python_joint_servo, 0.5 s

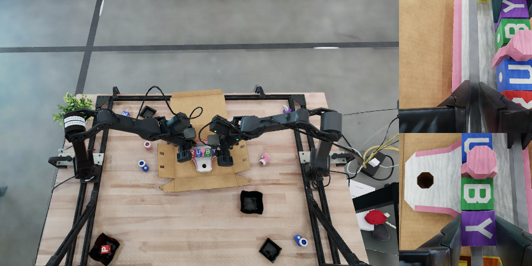R joints -15 107 63 -22 -9 -17, 80 -55 53, -4 44 -90, 100 8 -1, 26. L joints 17 108 56 -2 8 10, 111 33 50, 5 -61 -79, -100 -9 0, 9. Camera -305 10 1041, 43 0 -90, -1 -100 0
right.servo_j([-0.259, 1.871, 1.107, -0.387, -0.154, -0.301])
right.gripper.move(0.026)
left.servo_j([0.303, 1.887, 0.985, -0.037, 0.133, 0.176])
left.gripper.move(0.009)

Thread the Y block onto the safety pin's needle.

right.servo_j([-0.262, 1.858, 1.063, -0.318, -0.164, -0.301])
right.gripper.move(0.014)
left.servo_j([0.288, 1.881, 0.976, -0.036, 0.079, 0.095])
left.gripper.move(0.000)
